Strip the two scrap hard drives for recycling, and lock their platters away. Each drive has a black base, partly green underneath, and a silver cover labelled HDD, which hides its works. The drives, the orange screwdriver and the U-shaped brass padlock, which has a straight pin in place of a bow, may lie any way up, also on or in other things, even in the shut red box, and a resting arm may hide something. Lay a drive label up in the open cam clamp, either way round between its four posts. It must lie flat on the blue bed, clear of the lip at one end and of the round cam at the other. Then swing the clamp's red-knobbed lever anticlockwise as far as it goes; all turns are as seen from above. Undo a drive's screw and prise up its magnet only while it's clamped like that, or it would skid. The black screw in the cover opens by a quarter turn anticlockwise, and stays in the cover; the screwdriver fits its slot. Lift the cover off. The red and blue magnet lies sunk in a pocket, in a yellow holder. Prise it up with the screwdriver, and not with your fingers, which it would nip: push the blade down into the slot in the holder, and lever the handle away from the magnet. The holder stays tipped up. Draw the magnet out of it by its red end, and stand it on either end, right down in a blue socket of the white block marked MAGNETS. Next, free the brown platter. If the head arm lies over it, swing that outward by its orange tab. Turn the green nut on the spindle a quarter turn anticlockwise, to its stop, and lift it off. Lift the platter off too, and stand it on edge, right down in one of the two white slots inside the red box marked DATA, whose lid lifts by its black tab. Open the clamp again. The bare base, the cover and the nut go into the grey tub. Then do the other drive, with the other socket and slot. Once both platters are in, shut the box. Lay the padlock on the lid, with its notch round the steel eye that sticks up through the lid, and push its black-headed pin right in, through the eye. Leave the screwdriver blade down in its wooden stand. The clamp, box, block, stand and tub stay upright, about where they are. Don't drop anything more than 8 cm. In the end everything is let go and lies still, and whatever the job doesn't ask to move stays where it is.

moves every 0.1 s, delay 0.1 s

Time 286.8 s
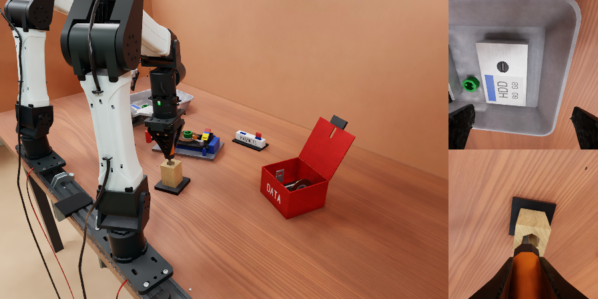C530 R462606424500600495526505596024 L405604527504599510429510431086

R502502501503500498490
R502502502503500498490
R502503502503500498490
R502504502503500498490
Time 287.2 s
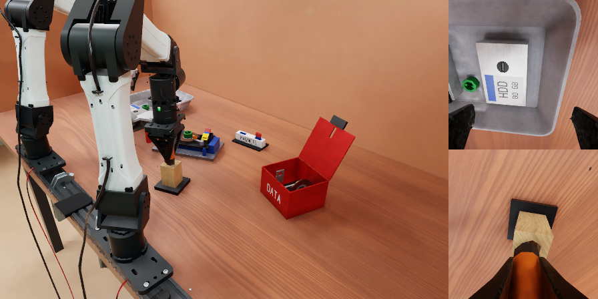C530 R462609424501600496526504597024 L405604527504599510429510431086

R502504502503500498490
R502502501502501498490
hold
hold
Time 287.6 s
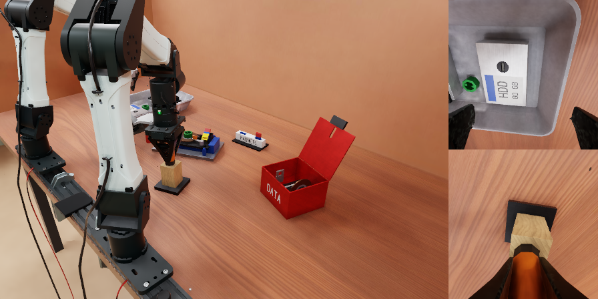C530 R462610425501600497526503597024 L405604527504599510429510431086

hold
hold
hold
hold
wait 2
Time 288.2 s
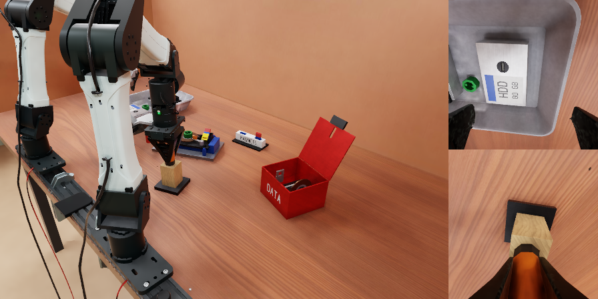C530 R462610425502600498526502597024 L405604527504599510429510431086

hold
R501499500501500500532
R500499500501500500532
R500499501500500500524
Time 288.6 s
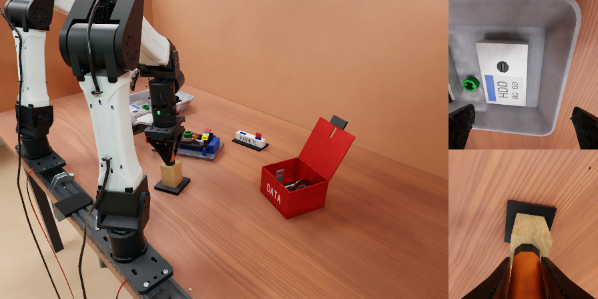C530 R463611424502600497526502596054 L405604527504599510429510431086

R500497503
R500497503
R500497503
R500497503
R500497504
R501487506506500499500
R501478509510500499500
R501458510510500499500
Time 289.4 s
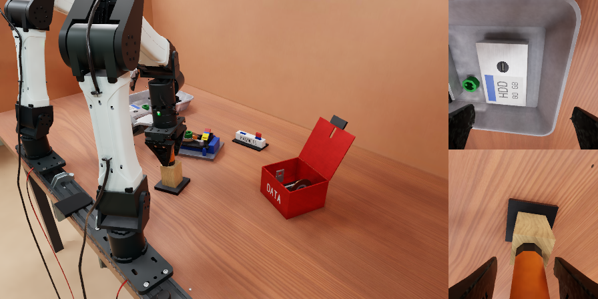C530 R463607425503600502526498596054 L405604527504599510429510431086

R500444510506500499500
R501442510502501500500
R502448509499502501500
R506464515500510502500
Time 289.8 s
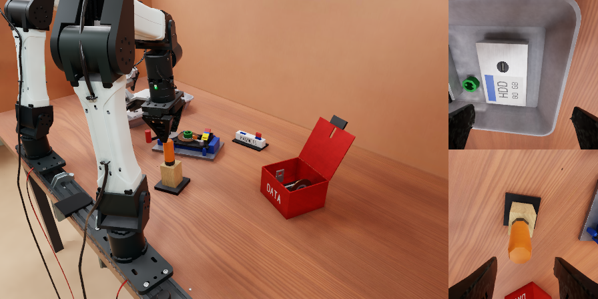C530 R463589426503600503527496596054 L405604527504599510429510431086

R510479524501518502500
R511492526500523503500
R513497526500527504500
R513499526500528505482
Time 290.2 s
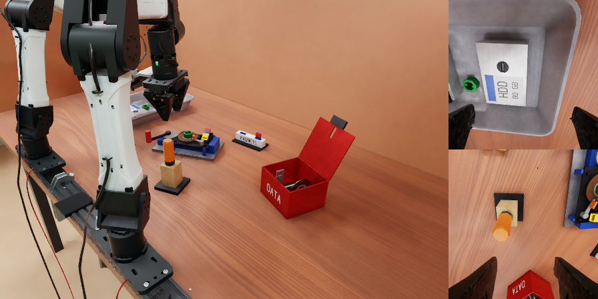C530 R466582434504600505543494590054 L405604527504599510429510431086

R513500526501529505482
R512502526501529505491
R512502526501529506500
R512503526501529506500
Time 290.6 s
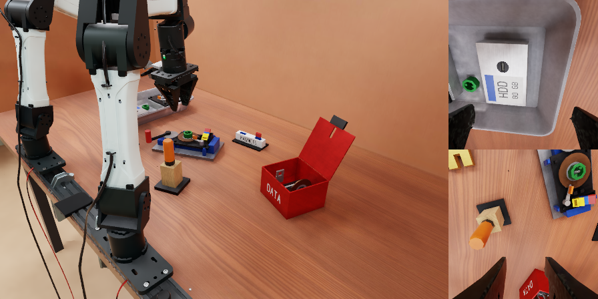C530 R470581443503600508566492575037 L405604527504599510429510431086

R512504526501529506500
R512504526501529506500
R512505526501529506500
R513505526501529506500
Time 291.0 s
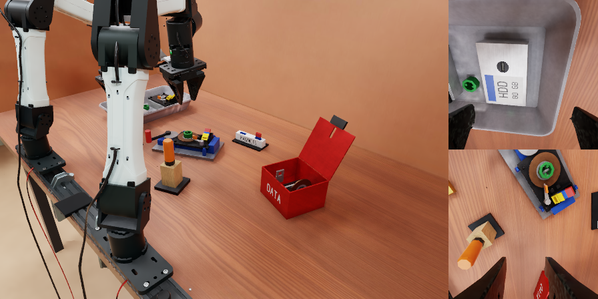C530 R473580452503599510583492554037 L405604527504599510429510431086

R513506526501529506500
R513507526501529506500
R513508526501529506500
R514509526501529506500
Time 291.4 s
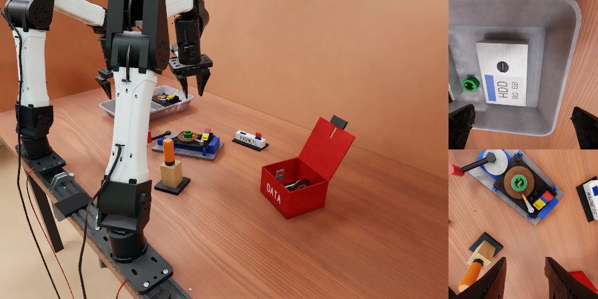C530 R477580461503599512596494527037 L405604527504599510429510431086

R515510526502530506500
R515512526502530505500
R515513525502530505500
R515518525503529505500
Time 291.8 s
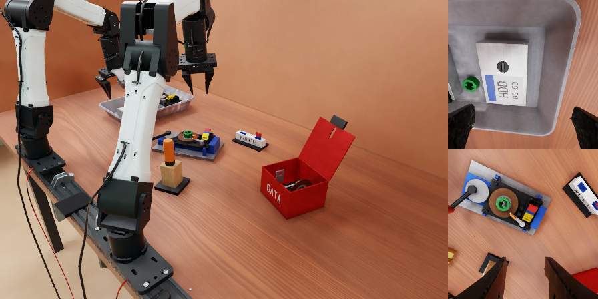C530 R480581469504599515600496503037 L405604527504599510429510431086

R516523525504529505500
R515534519501524505500
R512542512497519504500
R509547505494515504500
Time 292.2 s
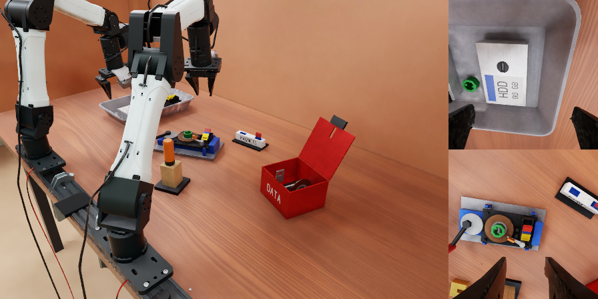C530 R484587477505598520598499479037 L405604527504599510429510431086

R507549499492511504500
R506546496492508504500
R505541495493505503500
R505536495494503502500
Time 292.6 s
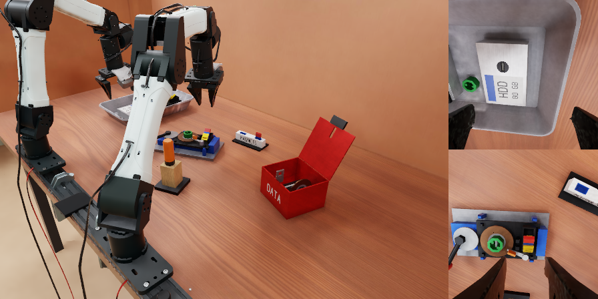C530 R484596478504598517596501472037 L405604527504599510429510431086

R506533494494503502500
R505529494494502502500
R505528494495502502500
R506529494495502501500
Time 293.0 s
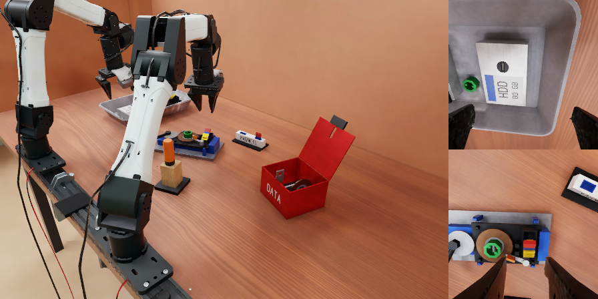C530 R484600478504599516596501471037 L405604527504599510429510431086

R505529493494502502500
R505526494495502501500
R505524495495502501500
R505523493494502502500
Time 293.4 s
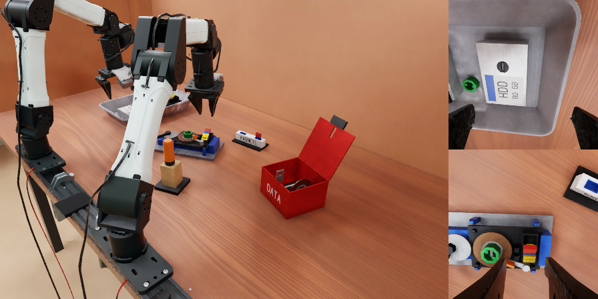C530 R484603478504599516596501471037 L405604527504599510429510431086

R505520493495501502500
R505519494495501502500
R505518493495501501500
R505519493495501501500
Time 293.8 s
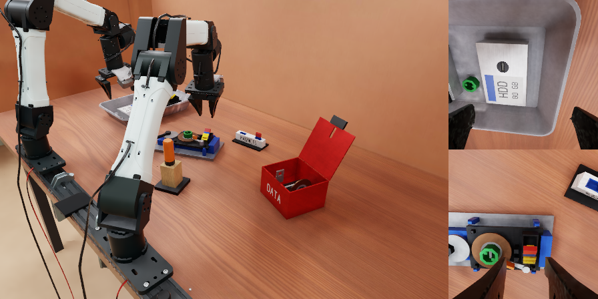C530 R484604478504599514596501471037 L405604527504599510429510431086

R504516494496501501500
R502511496497501501500
R501505499
hold
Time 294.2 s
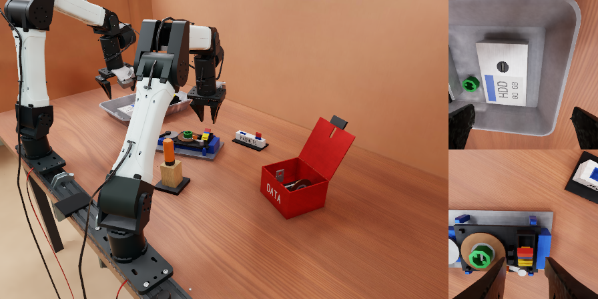C530 R485608476503599511595501470037 L405604527504599510429510431086

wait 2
R498505500499500500500
R497510499498499500500
R496514499
R495514499497499500500
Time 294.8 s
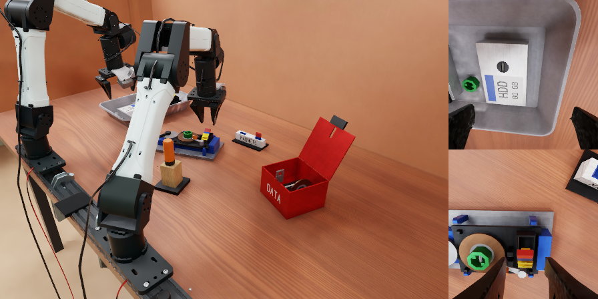C530 R485610476503599510595501470037 L405604527504599510429510431086

R495512499
R495510499
R496509499498499500500
R496508499
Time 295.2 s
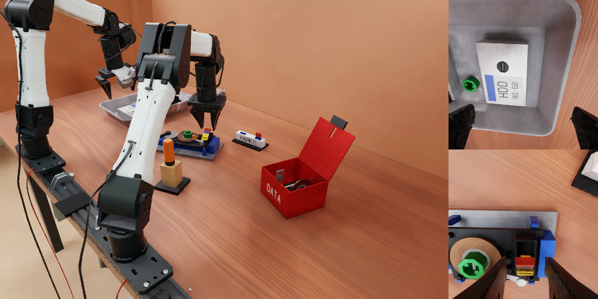C530 R485614475502600508595501470037 L405604527504599510429510431086

R497507500
R497505500
R497503501
R497502501
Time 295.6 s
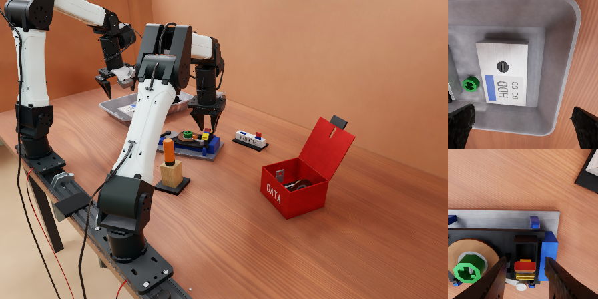C530 R485615475502600507595501470037 L405604527504599510429510431086

R497502501
R497501501
R497501501
R498501501
R498501501
R498501500
R498500501
R498500500
R498499500
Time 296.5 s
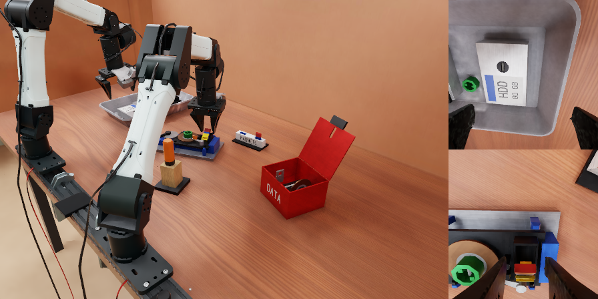C530 R485616475502600507595500470037 L405604527504599510429510431086

hold
R500499500499500500464
R500499500499500500464
R500499501500500500484
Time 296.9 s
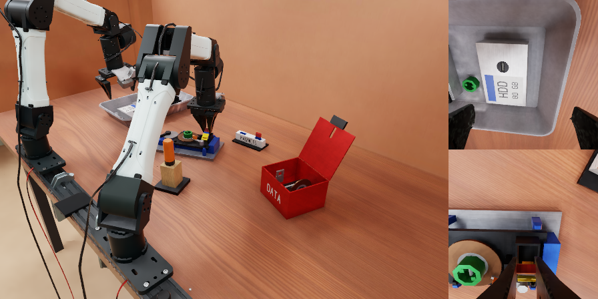C530 R484616475502600507595500470017 L405604527504599510429510431086

R500499502500500500484
R500499501500500500484
R500499502
R500499502
R500499502
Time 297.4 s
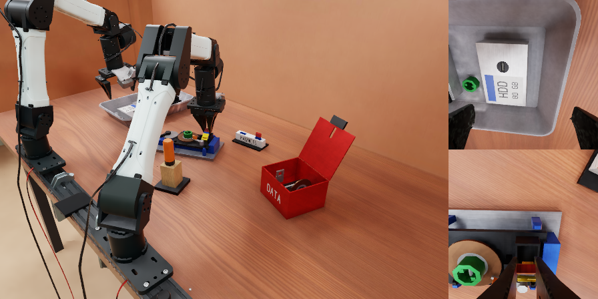C530 R484616475502600506595500470017 L405604527504599510429510431086

hold
R506484512504501499490
R513470523507502498490
R520466523514505494490
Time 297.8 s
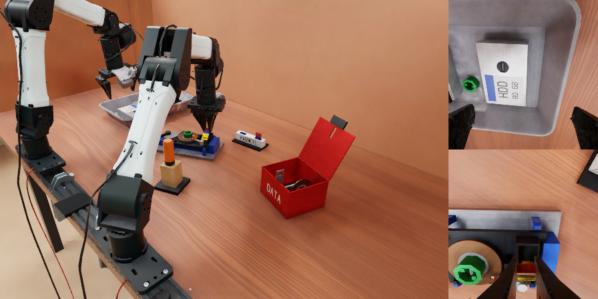C530 R485613478502600506595500470017 L405604527504599510429510431086

R525469515520508491490
R527477505521511490490
R529473497521512489490
R533471498523513489490
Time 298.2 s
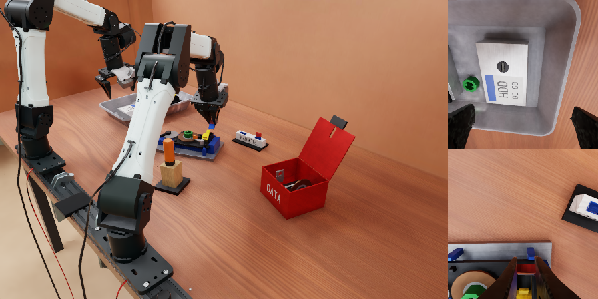C530 R490612486513595529594498465017 L405604527504599510429510431086

R534475496522513489490
R533479494521514489490
R533481494520514489490
R533481494520514489490
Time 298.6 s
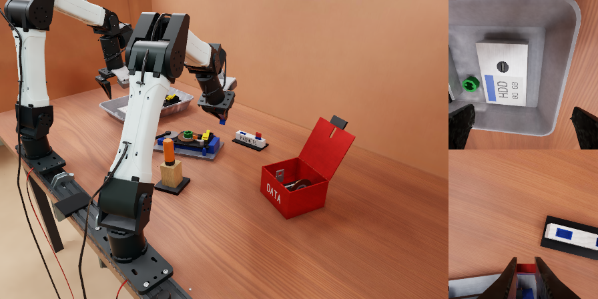C530 R499610489528582549589498454017 L405604527504599510429510431086

R534480494521514489490
R532488492518513491490
R528496490514512492490
R524500490511510494490
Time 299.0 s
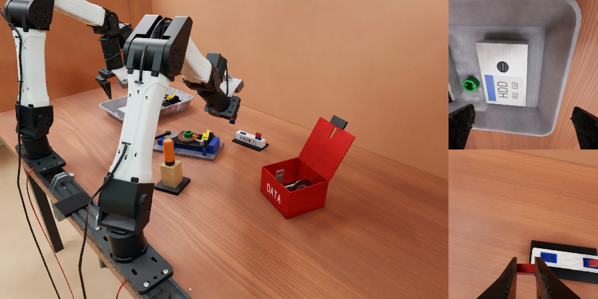C530 R506610491542566562583499445017 L405604527504599510429510431086

R519500489506508496490
R516506489504507498490
R515511489503506498490
R513515489502505499490
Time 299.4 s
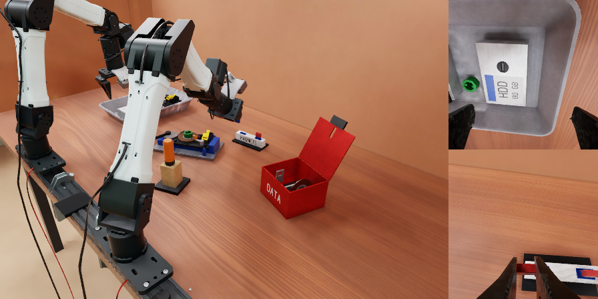C530 R509610492547558566581501441017 L405604527504599510429510431086

R512517488500505499490
R512514489501505499490
R512511489502505499490
R512511489502504499490
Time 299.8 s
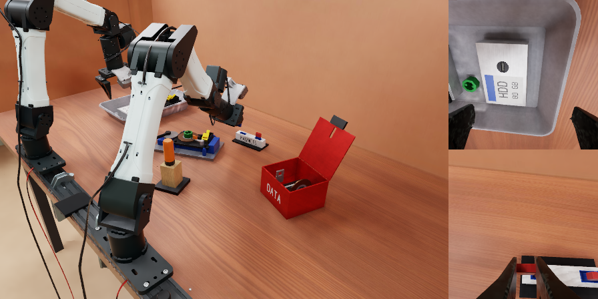C530 R510614492549556566580501440017 L405604527504599510429510431086

R511510489501504500490
R511508488499504500490
R510505489499503500490
R510502489500503500490
